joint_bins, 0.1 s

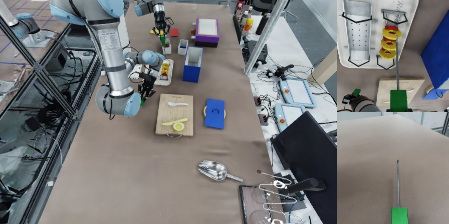R joints 16 -67 106 -138 107 181, 195 -378 50, -32 -70 -64, -90 43 -2, 26. L joints -20 -113 -118 -130 -97 -181, 307 10 267, 20 -69 -70, 98 16 12, 26. Camera 419 -1121 994, -3 57 -82, 100 7 1

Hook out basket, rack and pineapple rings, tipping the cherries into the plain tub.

128 128 127 129 128 128 0 128 128 128 128 128 128 0
